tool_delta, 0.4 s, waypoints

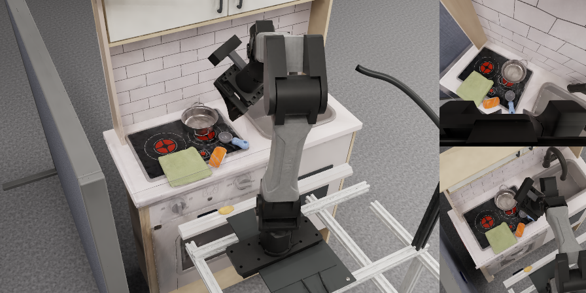R 54 733 944, -47 80 36, 56 -5 83, 48. Camera 847, 1 67 74, 100 -1 0

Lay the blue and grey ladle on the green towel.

R469495520512494495499
